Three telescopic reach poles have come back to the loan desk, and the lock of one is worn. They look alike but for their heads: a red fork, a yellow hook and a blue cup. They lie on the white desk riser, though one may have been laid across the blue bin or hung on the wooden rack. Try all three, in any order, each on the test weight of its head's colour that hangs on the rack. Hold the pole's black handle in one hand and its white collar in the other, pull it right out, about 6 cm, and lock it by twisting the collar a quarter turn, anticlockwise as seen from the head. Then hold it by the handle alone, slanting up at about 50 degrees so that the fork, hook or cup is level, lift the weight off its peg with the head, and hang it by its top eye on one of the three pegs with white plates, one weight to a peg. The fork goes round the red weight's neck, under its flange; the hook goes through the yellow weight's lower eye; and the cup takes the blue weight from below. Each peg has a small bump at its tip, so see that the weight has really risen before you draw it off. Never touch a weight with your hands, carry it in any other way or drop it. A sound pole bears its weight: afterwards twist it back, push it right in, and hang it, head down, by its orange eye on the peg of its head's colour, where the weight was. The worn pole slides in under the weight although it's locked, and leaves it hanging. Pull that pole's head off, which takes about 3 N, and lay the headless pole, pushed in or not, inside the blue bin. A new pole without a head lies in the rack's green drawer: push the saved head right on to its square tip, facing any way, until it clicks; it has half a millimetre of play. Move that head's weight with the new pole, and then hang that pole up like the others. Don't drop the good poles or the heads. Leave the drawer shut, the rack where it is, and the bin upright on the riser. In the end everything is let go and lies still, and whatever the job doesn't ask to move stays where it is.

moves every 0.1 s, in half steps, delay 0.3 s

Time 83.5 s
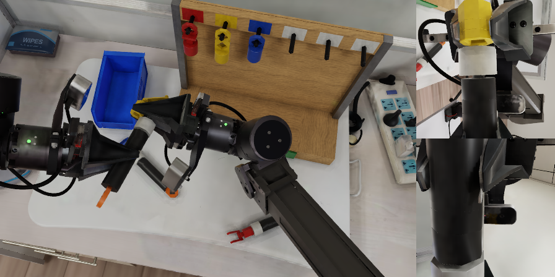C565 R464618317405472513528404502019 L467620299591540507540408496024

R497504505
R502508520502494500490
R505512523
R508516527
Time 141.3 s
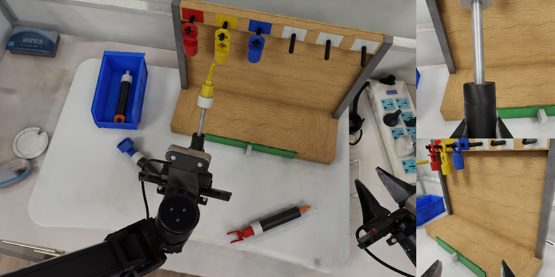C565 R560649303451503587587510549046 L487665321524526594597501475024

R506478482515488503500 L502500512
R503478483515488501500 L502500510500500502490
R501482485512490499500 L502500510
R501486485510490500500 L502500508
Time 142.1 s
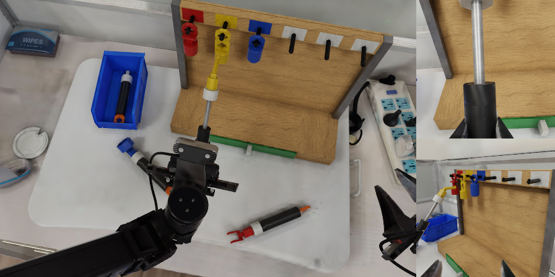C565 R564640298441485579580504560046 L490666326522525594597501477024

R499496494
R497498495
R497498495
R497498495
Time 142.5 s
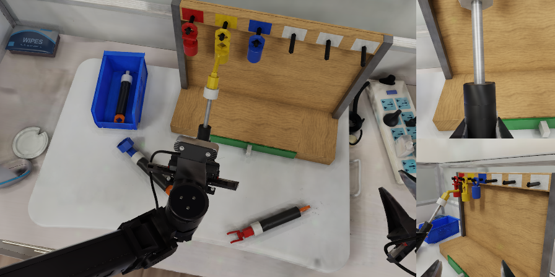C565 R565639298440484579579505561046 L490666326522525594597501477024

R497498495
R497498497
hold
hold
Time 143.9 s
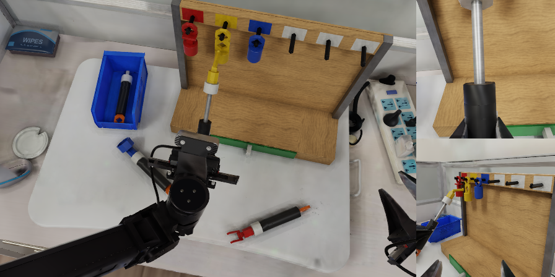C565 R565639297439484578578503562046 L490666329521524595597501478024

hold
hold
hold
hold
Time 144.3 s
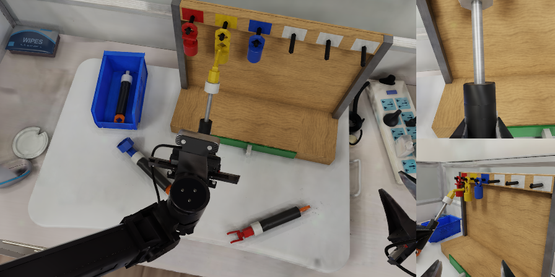C565 R565639297439484578578503562046 L491666329522524595597501477024

L501502504
L502502508
L502502512
L505500513
L506500517
L504500520
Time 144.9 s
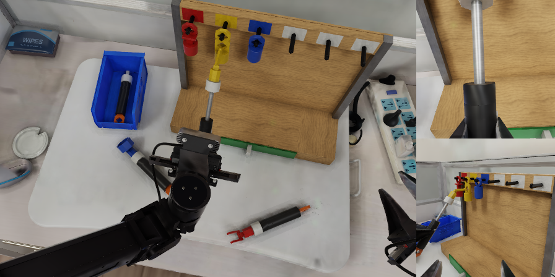C565 R565639297439484578578503562046 L491666330522524594597501477024

L504500520
L504500520
L503494514
L502488508
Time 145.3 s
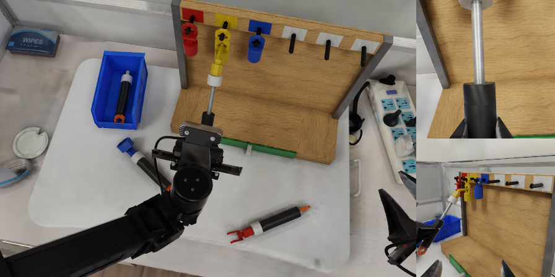C565 R565639297439484578578503562046 L492666334522524594597501477024

L500480502
L498476498
L498478498
L498478498
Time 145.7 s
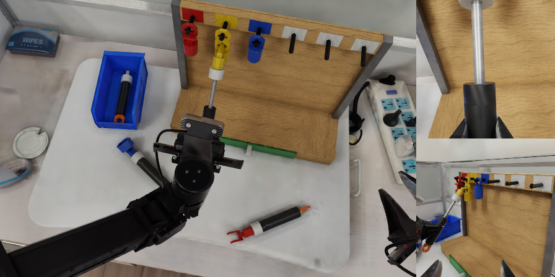C565 R565639297439484578578503562046 L493665336522525594597501477024

L500484500
L502488502
L502488502
L500488502
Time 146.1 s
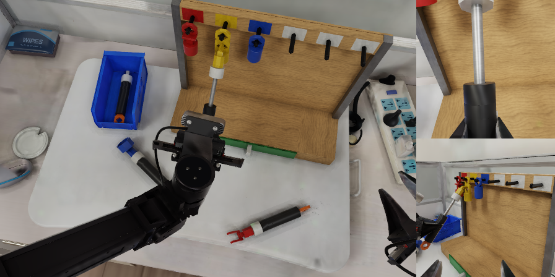C565 R565639297439484578578503562046 L493663336522526594597503477024

L500490502
L502490502
L500490502
L500490502
L500492500
L500494500
hold
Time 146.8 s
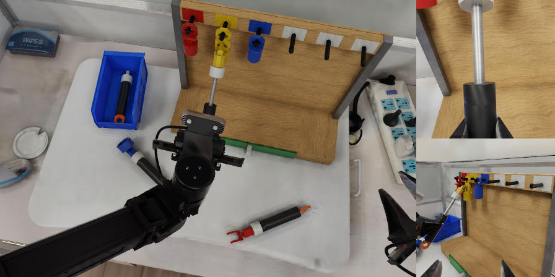C565 R565639297439484578578503562046 L493663336522526594597502477024

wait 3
L497500495498500500490
L494502491
L496500493
L499502496
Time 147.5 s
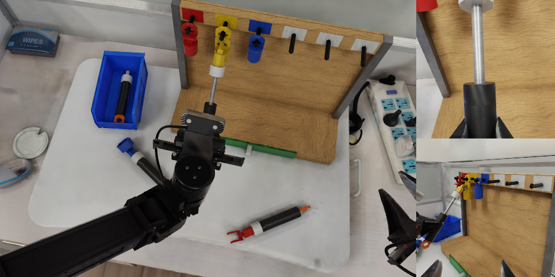C565 R565639297439484578578503562046 L493662336522525594597502477024

L498504498
hold
L498502498
hold
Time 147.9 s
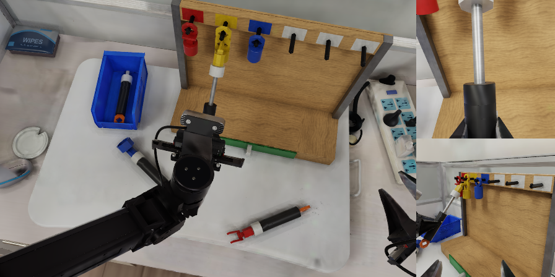C565 R565639297439484578578503562046 L493661336522525594597502476024

L497502497
L497504497
L496502489
L494502483
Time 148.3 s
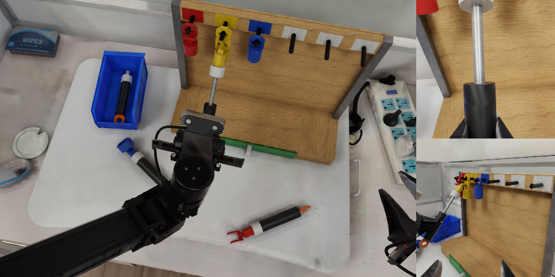C565 R565639297439484578578503562046 L493661336522526594597502476024

L493504477
L494506473
L497506466
L500506459
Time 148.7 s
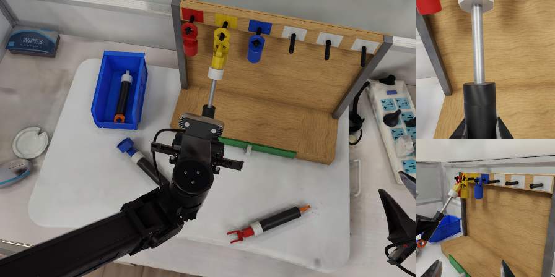C565 R565639297439484578578503562046 L492661333522526594597502477024

L516508460
L533510462
L551512469
L561512477
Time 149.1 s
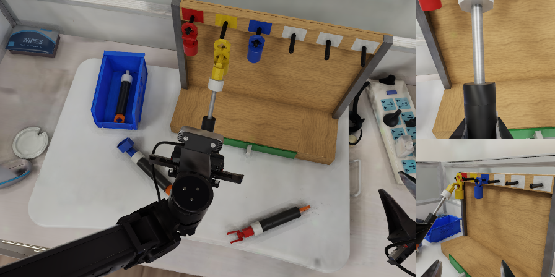C565 R565639297439484578578503562046 L493660327523525594597501476024

L564512482
L564512484
L564512484
L564512482
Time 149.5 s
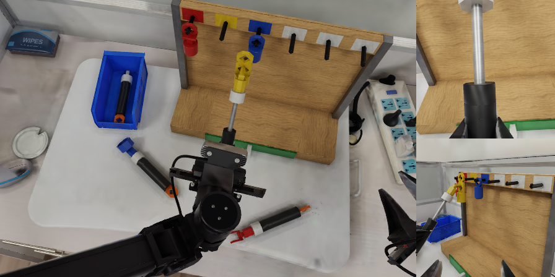C565 R565639297439484578578503562046 L503660321523525594597501476024

L564512482
L564512484
L537512490
L529512494
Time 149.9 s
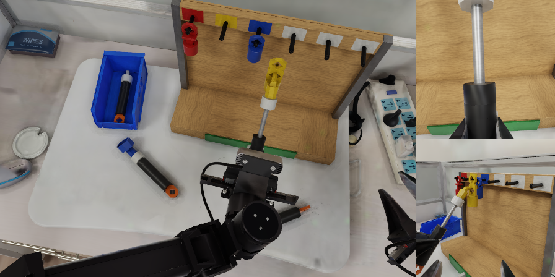C565 R565639297439484578578503562046 L515660318523524594597501476024

L532510495
L533510493
L528514496
L521512504
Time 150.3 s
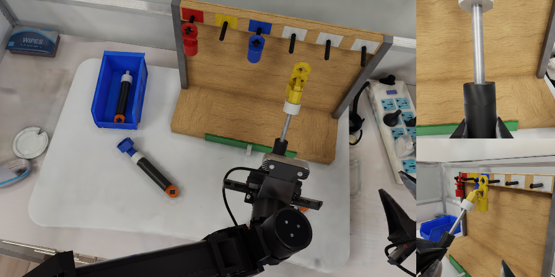C565 R565639297439484578578503562046 L527661316523524594597501476024

L516510507
L509510504
L507510505
L508510507
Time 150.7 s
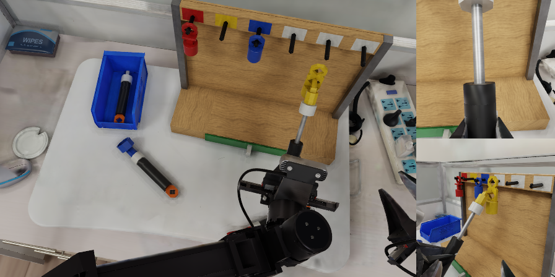C565 R565639297439484578578503562046 L533661316524525594597501475024

L508512507
L506512507
L501508506
L498504502
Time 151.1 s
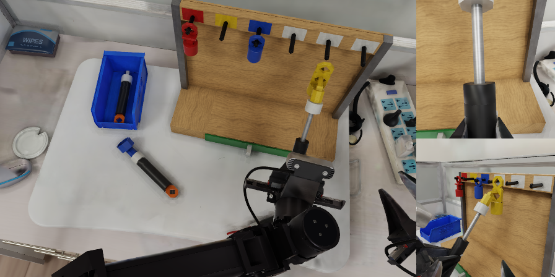C565 R565639297439484578578503562046 L536661317523525594597501476024

L498506500
L496510501
L496512501
L496512501
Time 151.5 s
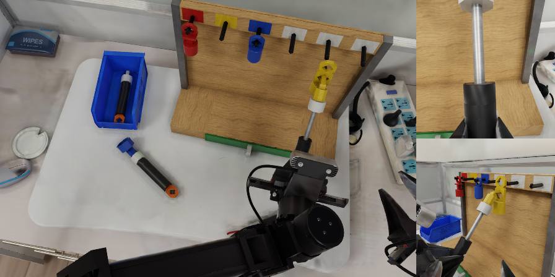C565 R565639297439484578578503562046 L537661317523525594597501476024

L496512501
L496508501
L498504500
hold
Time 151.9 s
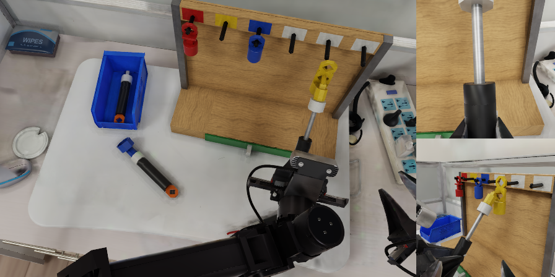C565 R565639297439484578578503562046 L537661317523525594597502476024

hold
hold
hold
hold
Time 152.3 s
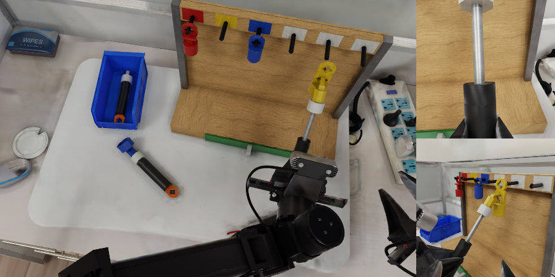C565 R565639297439484578578503562046 L536662317522525594597503477024

L499498504
L500496508
L500498510500502500490
L502500510
L504500507
L503498505500502500490
L504498501
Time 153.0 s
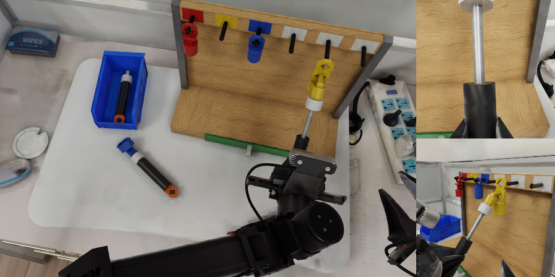C565 R565639297439484578578503562046 L536662319521525594597503478024

L504498501
hold
hold
L506500507
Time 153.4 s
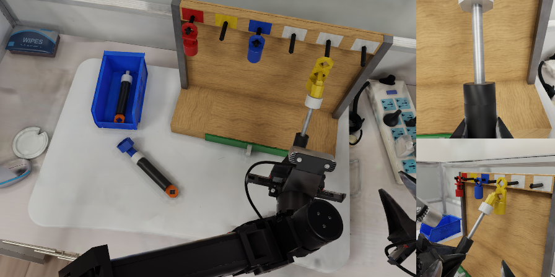C565 R565639297439484578578503562046 L536661319521525594597503478024

L509500512
L508502517
L506502517
L505500515
L505498515
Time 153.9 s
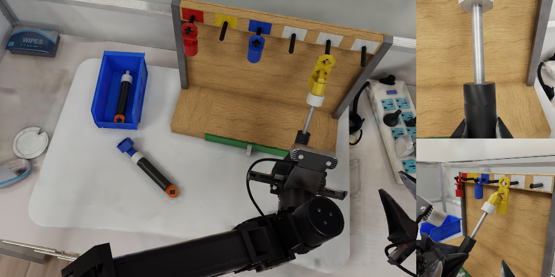C565 R565639297439484578578503562046 L537661321521525594597503477024

L504500511
L504502511
L505502513
L504500509
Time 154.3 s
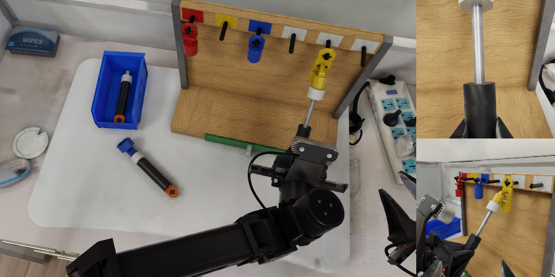C565 R565639297439484578578503562046 L537661324521525594597502477024

L503500505
hold
hold
hold
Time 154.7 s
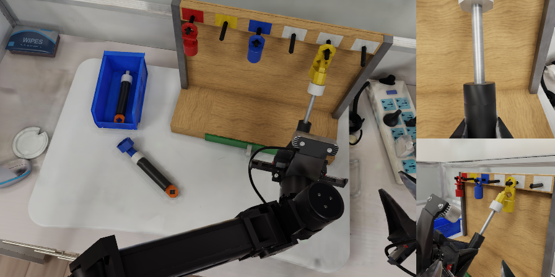C565 R565639297439484578578503562046 L538662326521525594597502478024

hold
hold
hold
hold
hold
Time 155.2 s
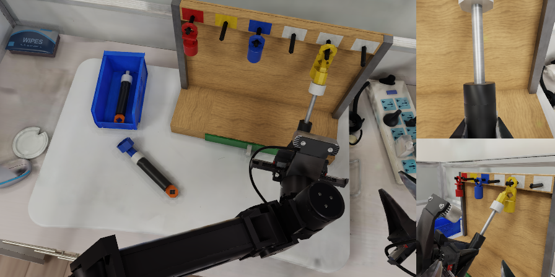C565 R565639297439484578578503562046 L538662326522525594597503477024

L498506500
L498512500
L498516500
L498516500
L500516500
L500520498
L497514495500500500490
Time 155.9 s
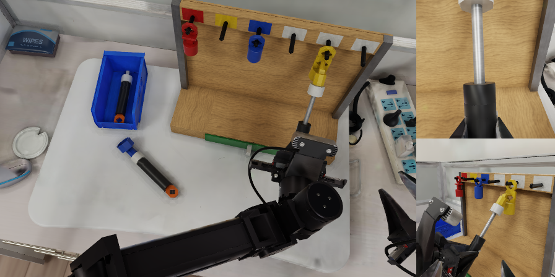C565 R565639297439484578578503562046 L538663326522526594597503477024

L496508491
L498508492
L499508494
L497506497
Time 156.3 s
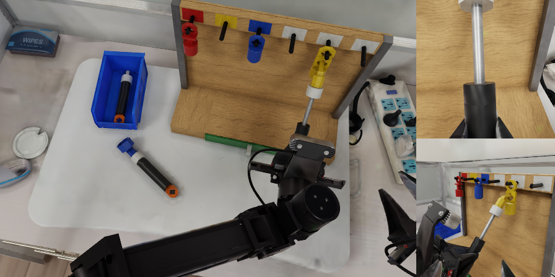C565 R565639297439484578578503562046 L538665326522525594597502477024

L497506497
L498506498
L498504498
L497504497
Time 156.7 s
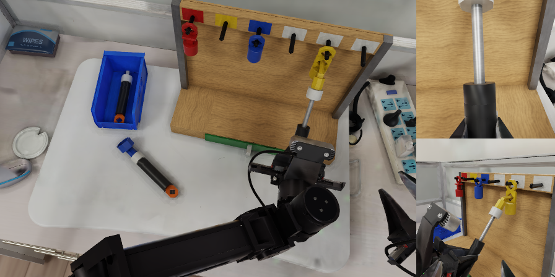C565 R565639297439484578578503562046 L538665326522525594597502477024

L498504498
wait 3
L496500491
L491500486
L490498473
L489496468
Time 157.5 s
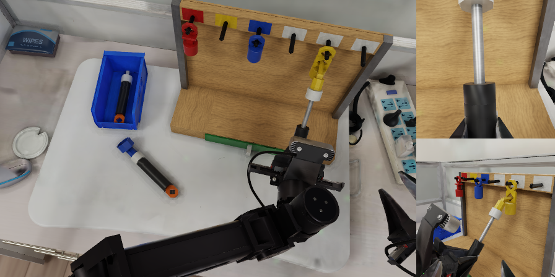C565 R565639297439484578578503562046 L538666326522525594597502477024

L488494462
L486494462
L480490472503504514490
L473488479506510529490
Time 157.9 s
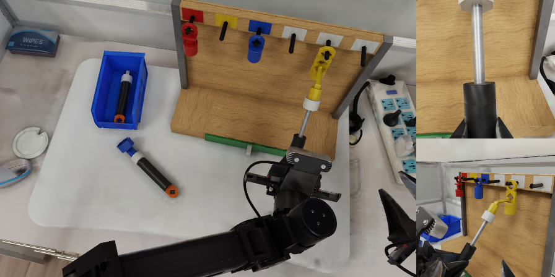C565 R565639297439484578578503562046 L536666320522525594597504476024

L469488488508512539490
L469490490509514541490
L471492490509516541490
L474490491507518542490
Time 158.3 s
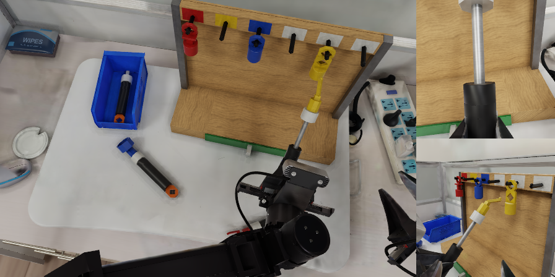C565 R565639297439484578578503562046 L531664315523526594595514473024

L474488491509518541490
L472490492509518543490
L472494492509518543490
L472492494509518543490
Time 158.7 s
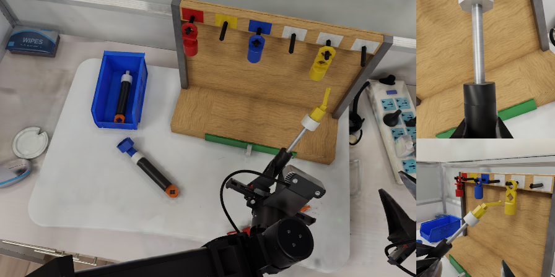C565 R565639297439484578578503562046 L525662313524527593586539466024

L470492492509518543490
L470494492509518543490
L472494492509518543490
L472494492509518543490
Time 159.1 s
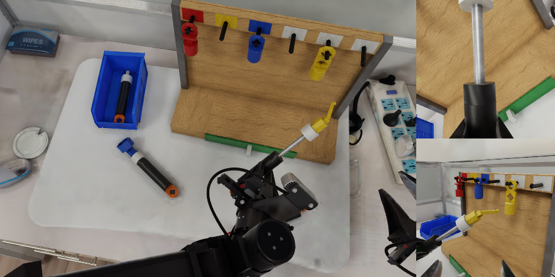C565 R565639297439484578578503562046 L518660311527528592568562461024

L472494492509518543490
L472496492509518543490
L472496492509520543490
L472496492511520543490
